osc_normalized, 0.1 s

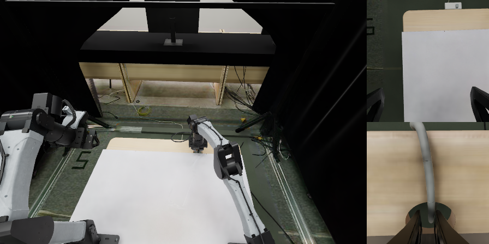R 485 -99 -16, 6 -1 -100, 1 -100 1, 18. L 270 346 307, 44 -3 -90, -2 -100 3, 98. Camera -102 -49 815, 70 4 -71, 6 -100 0

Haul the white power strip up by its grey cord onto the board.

[0.000, 0.005, 0.017, 0.005, -0.002, 0.000, 0.70, 0.000, 0.000, 0.000, 0.000, 0.000, 0.000, -1.00]
